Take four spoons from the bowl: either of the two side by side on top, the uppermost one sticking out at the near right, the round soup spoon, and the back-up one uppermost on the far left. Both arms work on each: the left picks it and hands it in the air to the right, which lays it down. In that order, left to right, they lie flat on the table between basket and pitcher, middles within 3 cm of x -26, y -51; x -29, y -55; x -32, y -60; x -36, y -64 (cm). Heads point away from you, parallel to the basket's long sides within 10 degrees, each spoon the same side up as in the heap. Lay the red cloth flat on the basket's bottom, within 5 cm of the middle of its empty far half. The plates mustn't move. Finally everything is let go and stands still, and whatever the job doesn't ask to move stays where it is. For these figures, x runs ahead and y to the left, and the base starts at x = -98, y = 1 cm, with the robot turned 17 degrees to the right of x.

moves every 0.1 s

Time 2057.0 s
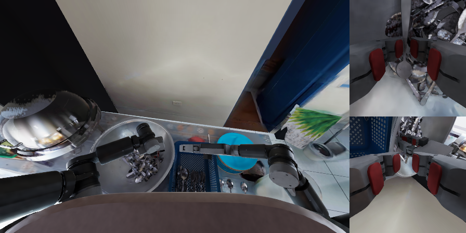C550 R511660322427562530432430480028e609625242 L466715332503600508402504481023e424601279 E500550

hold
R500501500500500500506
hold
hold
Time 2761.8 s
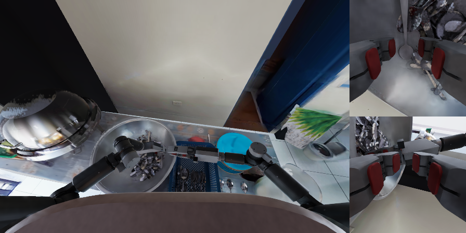C550 R492666321404519520479403491031e610622249 L472710339530591528405530503054e409620259 E500550

hold
L500500500500500500507
R500500500500500500507
hold
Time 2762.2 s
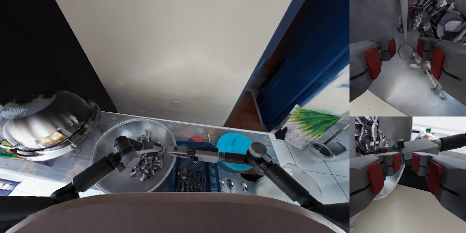C550 R492666321404519520479403491028e610622249 L472710339530591528405530503056e409620259 E500550

L500500500500500500507
R500501500500500500507
hold
L500500500500500500506
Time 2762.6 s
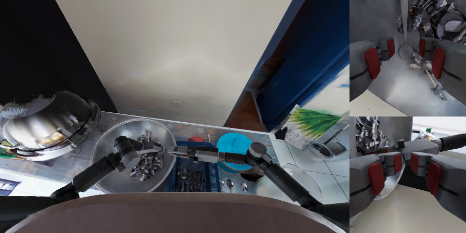C550 R492666321404519520479403491025e610622249 L473710339530591528405530503059e409620259 E500550

R500500500500500500505
hold
L500500500500500500505
hold
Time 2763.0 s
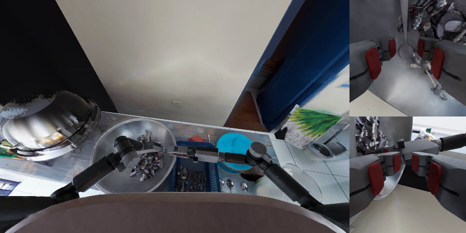C550 R492666321404519520479403491029e610622249 L473710339530591528405530503053e409620259 E500550

hold
L500500500500500500505
hold
R500500500500500500506
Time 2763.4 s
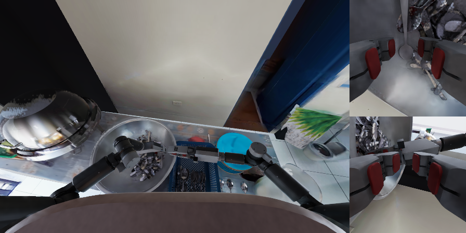C550 R492666321404519520479403491033e610622249 L473710339530591528405530503055e409620259 E500550

L500501500500500500505
hold
R500500500500500500505
hold
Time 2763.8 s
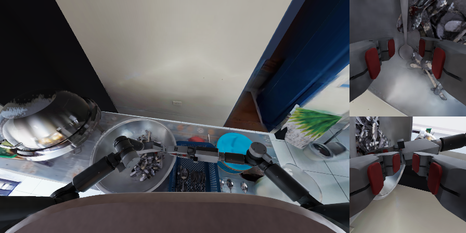C550 R492666321404519520479403491028e610622249 L472710339530591528405530503055e409620259 E500550

hold
R500500500500500500505
hold
hold
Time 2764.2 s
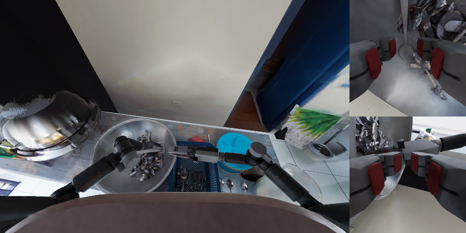C550 R492666321404519520479403491028e610622249 L472710339530591528405530503055e409620259 E500550

L500500500500500500507
hold
hold
L500500500500500500508
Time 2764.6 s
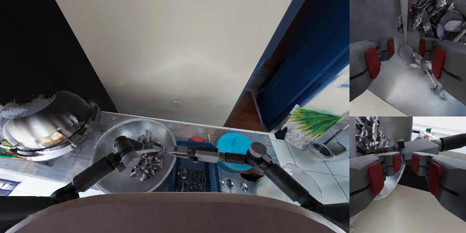C550 R492666321404519520479403491031e610622249 L472710339530591528405530503058e409620259 E500550

hold
hold
L500500500500500500506
R500500500500500500506
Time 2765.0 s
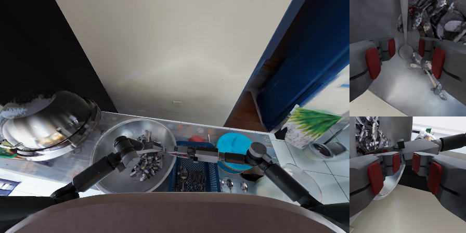C550 R492666321404519520479403491032e610622249 L472710339530591528405530503054e409620259 E500550

hold
L500500500500501500508
R500500500500500500506
hold
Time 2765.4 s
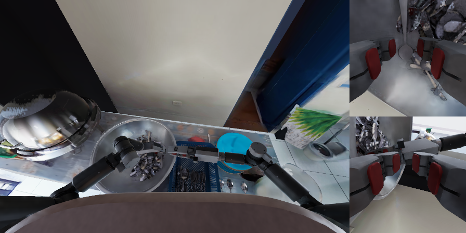C550 R492666321404519520479403491029e610622249 L472710338530591528405530504056e409620259 E500550

L501500500500500500507
hold
hold
L500500500500500500506
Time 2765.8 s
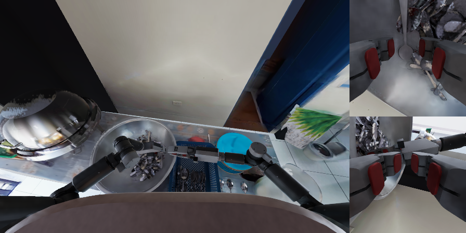C550 R492666321404519520479403491027e610622249 L472710338530591528405530504059e409620259 E500550

hold
hold
L500500500500500500507
hold
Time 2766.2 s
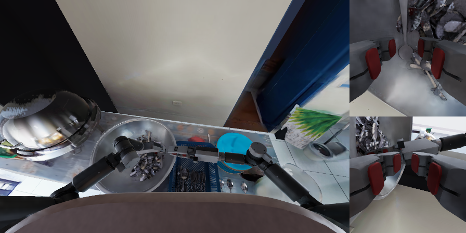C550 R492666321404519520479403491028e610622249 L472710339530591528405530504054e409620259 E500550

R500500500500500500505
L500500500500500500505
hold
R500500500500500500505
